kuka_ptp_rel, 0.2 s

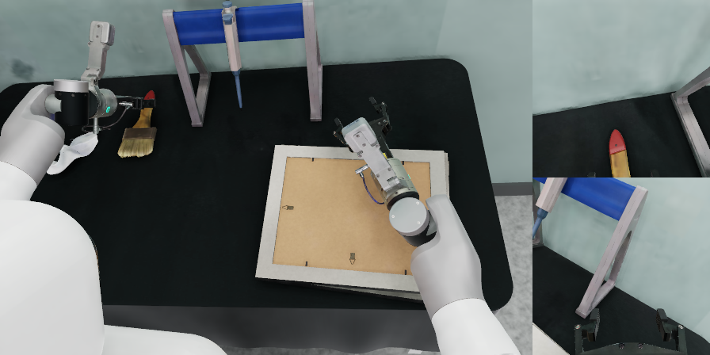R joints 12 35 -27 -78 14 -12 1, 587 -227 130, 93 36 -7, 36 -85 38, 69. L joints -51 25 39 -49 -46 45 6, 682 276 68, 65 -4 -76, -10 -99 -3, 68. Camera 11 -208 875, 50 17 -85, 9 -99 -14

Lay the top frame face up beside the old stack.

R: PTP_REL {A1 1.88, A2 1.80, A3 -1.42, A4 2.94, A5 -3.34, A6 -4.79, A7 2.58}
L: PTP_REL {A1 -0.85, A2 3.51, A3 5.33, A4 -2.68, A5 3.99, A6 -1.59, A7 -7.30}
L: GRIP(69.4)
